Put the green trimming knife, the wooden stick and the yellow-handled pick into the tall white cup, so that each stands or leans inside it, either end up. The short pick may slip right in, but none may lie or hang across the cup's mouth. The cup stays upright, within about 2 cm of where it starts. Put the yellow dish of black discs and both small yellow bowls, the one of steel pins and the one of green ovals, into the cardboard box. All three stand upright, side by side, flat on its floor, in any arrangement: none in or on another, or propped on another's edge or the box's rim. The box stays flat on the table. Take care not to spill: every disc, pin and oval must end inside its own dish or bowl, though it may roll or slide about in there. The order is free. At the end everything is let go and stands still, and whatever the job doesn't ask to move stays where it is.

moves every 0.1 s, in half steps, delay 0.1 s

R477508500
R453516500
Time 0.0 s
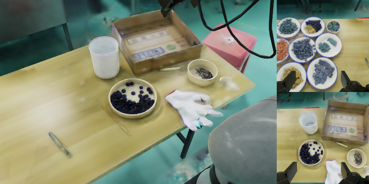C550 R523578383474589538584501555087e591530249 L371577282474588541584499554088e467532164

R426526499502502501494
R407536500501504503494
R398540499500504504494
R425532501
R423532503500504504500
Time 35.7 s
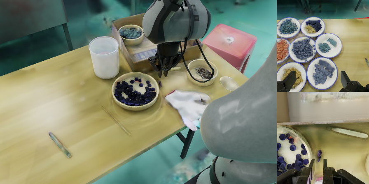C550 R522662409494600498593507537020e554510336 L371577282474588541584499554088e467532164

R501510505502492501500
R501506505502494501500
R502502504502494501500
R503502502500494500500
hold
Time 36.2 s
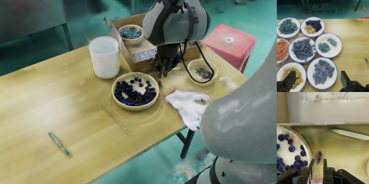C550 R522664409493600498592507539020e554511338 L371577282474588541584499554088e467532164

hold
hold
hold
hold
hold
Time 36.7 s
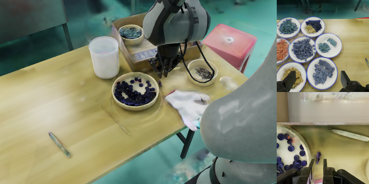C550 R523664410494600498591507541020e554511338 L371577282474588541584499554088e467532164

hold
R497504501500500500506
R495510501500500500506
R493512503500500500506
R495516504
R497520505
R498518503
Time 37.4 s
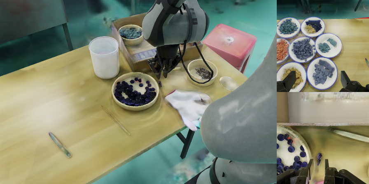C550 R522665410493600497591507541026e554512339 L371577282474588541584499554088e467532164

R498518503
R499518502
R499516502
R499516502
R498516503
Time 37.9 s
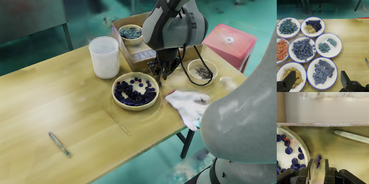C550 R522669410493600497591507541026e554513342 L371577282474588541584499554088e467532164

R498516503
R496516502
R497516501
R497516501
R496516500
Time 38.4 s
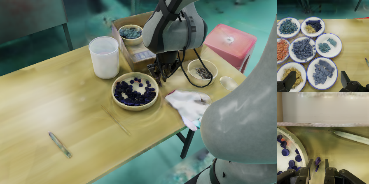C550 R522671410493600497590507542026e553515345 L371577282474588541584499554088e467532164

R496516502
R496516502
R496516502
R496516502
R495516501
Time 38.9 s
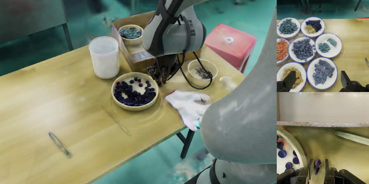C550 R521674410493600497590507543026e553516347 L371577282474588541584499554088e467532164

R496522500500506500500
R500500500500500500500
hold
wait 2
R500500500500500500474
R500500500500500500474
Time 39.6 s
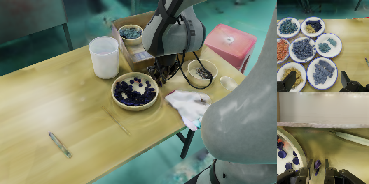C550 R521674410493600497590507543026e553516347 L371577282474588541584499554088e467532164

R500500500500502500474
R499500497500502500484
R499500497500502500484
R499500497500502500484
hold
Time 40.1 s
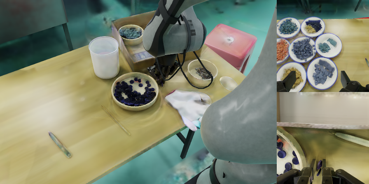C550 R522674410494600498590507544016e553516347 L371577282474588541584499554088e467532164

hold
hold
hold
R498480496
R498462496
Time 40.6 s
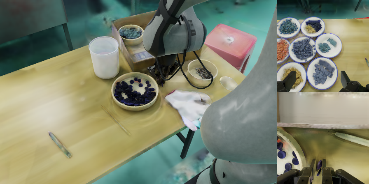C550 R522674410494600498590507543016e553516347 L371577282474588541584499554088e467532164

R477434488502498497490
R460406478501498494490
R441408469502498492490
R436422463503496490490
R439444461505496491490
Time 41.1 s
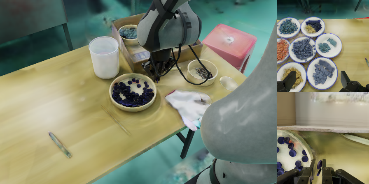C550 R515667409495600498590506544016e552513342 L371577282474588541584499554088e467532164

R453464462504496493490
R474476470503498495490
R485484475
R489486479
R488488481503498495490
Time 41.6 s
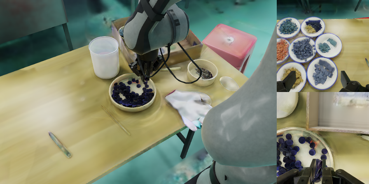C550 R505664404497600499589503545016e548512338 L371577282474588541584499554088e467532164

R487488483
R484490483
R486492485
R487494487
R490494489
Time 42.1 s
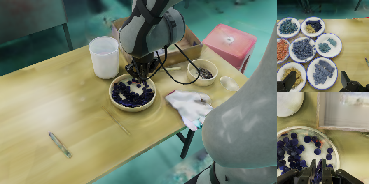C550 R503664403498600499589502546016e547512337 L371577282474588541584499554088e467532164

R494494491
R497494493
R500494496
R500494496
R500494496
R502494497
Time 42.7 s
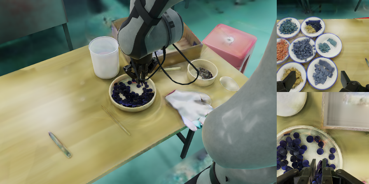C550 R501664402499600499589501546016e547512337 L371577282474588541584499554088e467532164

R504494498
R504492500
R504492500
R504492500
R503492499
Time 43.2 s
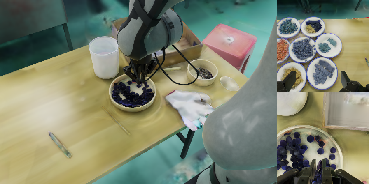C550 R501665401499600500589501546016e546512337 L371577282474588541584499554088e467532164

R503492499
R501494498
hold
hold
hold
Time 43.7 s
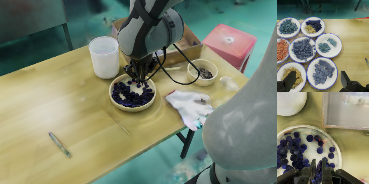C550 R501663401499600500589500546016e546511336 L371577282474588541584499554088e467532164

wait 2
R488512497498496499490
R478520494498494499490
R477520495498494499490
R480530498498494499490
R487536502
R490542505
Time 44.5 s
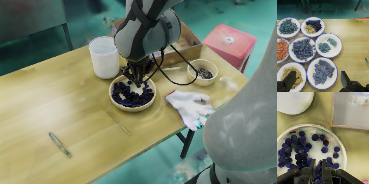C550 R499664399500600500587500548016e545511336 L371577282474588541584499554088e467532164

R489542507
R489542510
R489540510
R490536513
R490534513
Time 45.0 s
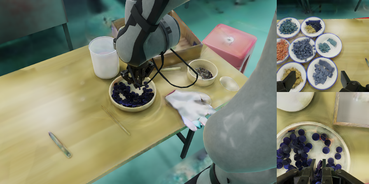C550 R499667398500600500587500549016e544512338 L371577282474588541584499554088e467532164

R489534514
R489530514
R491528515
R491526515
R490524517
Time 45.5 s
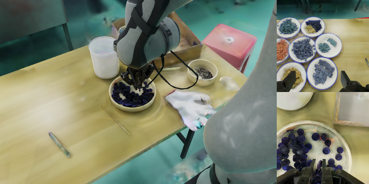C550 R499669398500600500587500549016e544513339 L371577282474588541584499554088e467532164

R488522516
R488522516
R490522513
R492518509
R497512505
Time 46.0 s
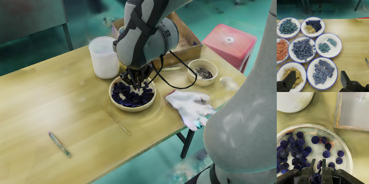C550 R498671400500600500587500549016e543514341 L371577282474588541584499554088e467532164

hold
R500496500
R501492498
R502492497
R502492497
R504492498
R504492498
R504492498
R504492498
R504492498
R505494496
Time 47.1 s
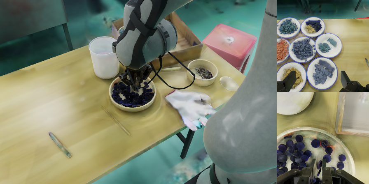C550 R497672401500600500587501549016e543516344 L371577282474588541584499554088e467532164

R506496494
R504498493
R504498493
R503500495
hold
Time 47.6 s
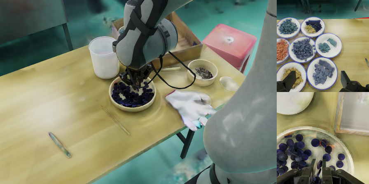C550 R497672400500600500587500549016e543515343 L371577282474588541584499554088e467532164

hold
hold
R500500500498498499514
R500500500498498499511
R499500502498498499511
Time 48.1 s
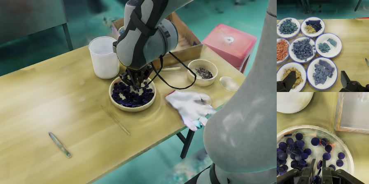C550 R498672400500600500587500549019e543515343 L371577282474588541584499554088e467532164

R498500503500498500505
R498500503
R498500503
R498500503
R498500503
R498500503
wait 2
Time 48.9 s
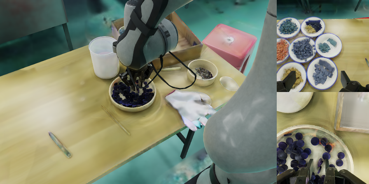C550 R498672400500600500587500549027e543515342 L371577282474588541584499554088e467532164

R497474501
R498450499
R489410484500484500500
R480380467500472500500
R470388445500466500500
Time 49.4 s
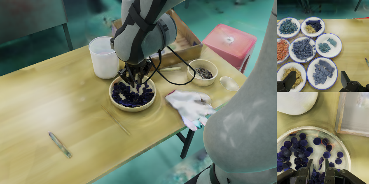C550 R496665400501600500584499554027e544513338 L371577282474588541584499554088e467532164

R466408425500466500500
R464436413499466502500
R476466427498476503500
R474496428498476503500
R470516430498476503500
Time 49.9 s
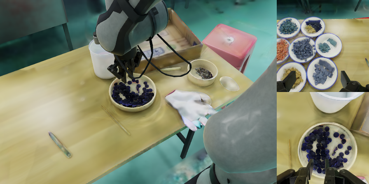C550 R489650390503600501570497571027e546506322 L371577282474588541584499554088e467532164

R464528429498474503500
R463526438499478506500
R471534455499482506500
R480538471500486504500
R487542483500488504500
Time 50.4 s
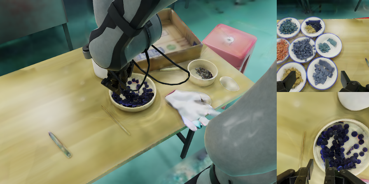C550 R484653379504600501559497581027e544506319 L371577282474588541584499554088e467532164

R486544489500490504500
R485544491499492506500
R483542490499494506500
R483540490497494505500
R485540491498496503500
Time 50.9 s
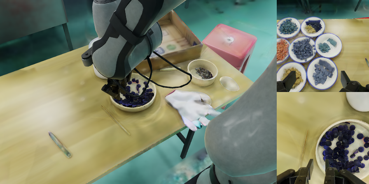C550 R484657377503600502554496584027e543506322 L371577282474588541584499554088e467532164

R485538491498496503500
R485532493
R486528496
R488522500499504506500
R487520502500504504500
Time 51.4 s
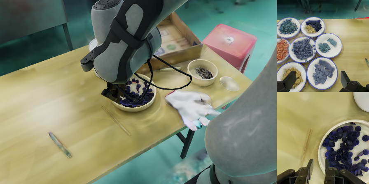C550 R483659376504600502550497586027e542507324 L371577282474588541584499554088e467532164

R490520501500504504500
R490520501500504504500
R491518499
R494514499
R497508498
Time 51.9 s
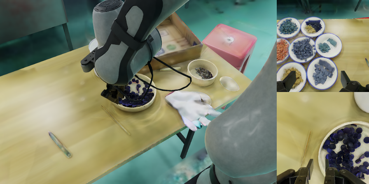C550 R482661376502600502551498586027e542508326 L371577282474588541584499554088e467532164

hold
R498496503
R498494503
R498494503
R499494502
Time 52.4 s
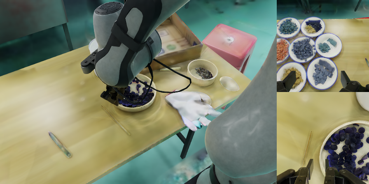C550 R482663376501600501552498585027e541509327 L371577282474588541584499554088e467532164

R501496503
R502496501
R502496501
R503496499
R503496499
R503498499
R503498499
R503498499
R503498499
R503498499
R503496499
R503496499
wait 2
R501512498500500500488
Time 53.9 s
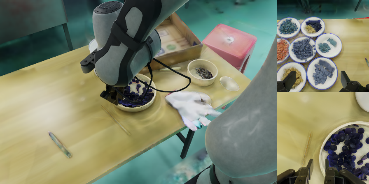C550 R482662376501600501552498585027e541509327 L371577282474588541584499554088e467532164

R501526498500500500488
R502542497500500500488
R499558495
R494562491
R490562489495500504500
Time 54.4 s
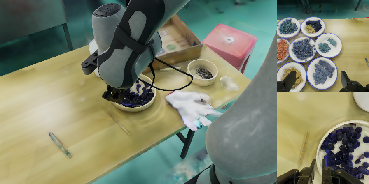C550 R483664377504600504552495586015e541509328 L371577282474588541584499554088e467532164

R489556491494500506500
R489548495494500506500
R487540499497500505495
R486536501497500505495
R484532500497500505485
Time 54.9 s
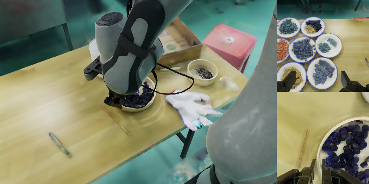C550 R484669376503600503551496586013e539511333 L371577282474588541584499554088e467532164

R485528498497500505489
R485526498497500505490
R487526499498502503495
R487526499498502503495
R488526497497502505495
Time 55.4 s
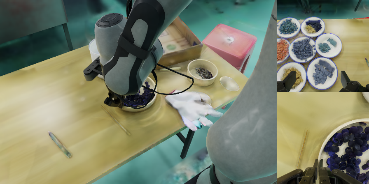C550 R483670376503600503552496586005e538512333 L371577282474588541584499554088e467532164

R488526497495500504495
R488526497495500504495
R488526497495500504495
R488526497495500504495
R489506495495500504495
R487486494495500504495
R486454489495500504495
R486424485495498504495
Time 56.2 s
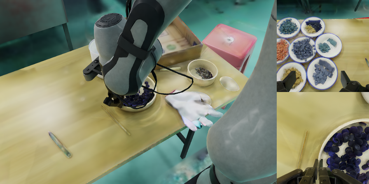C550 R483670376503600503552496585004e539511332 L371577282474588541584499554088e467532164

R495380485498494503495
R506348490502494501495
R527332505502492501495
R545330515503492499495
R563374536502492501495
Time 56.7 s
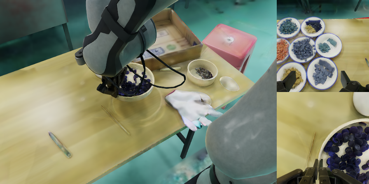C550 R480650375502600500552498586004e544505318 L371577282474588541584499554088e467532164

R570420550501494503495
R573462561500494504495
R555490545497496505495
R548506548495494504495
R542510554495494504495
